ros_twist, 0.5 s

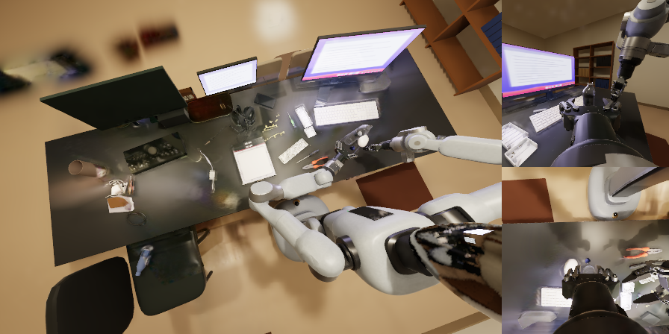R 345 -355 127, 22 3 -97, 5 100 4, 44. L 400 -249 182, 49 -87 -10, -87 -49 2, 88. Camera 251 395 1112, 19 -6 -98, -30 -96 0

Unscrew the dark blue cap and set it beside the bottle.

right_twist: {linear: {x: -0.004, y: 0.001, z: -0.002}, angular: {x: 0.00, y: 0.01, z: 0.00}}
right_gripper: {position: 0.045}
left_twist: {linear: {x: 0.000, y: 0.000, z: 0.000}, angular: {x: 0.00, y: 0.00, z: 0.00}}
left_gripper: {position: 0.090}
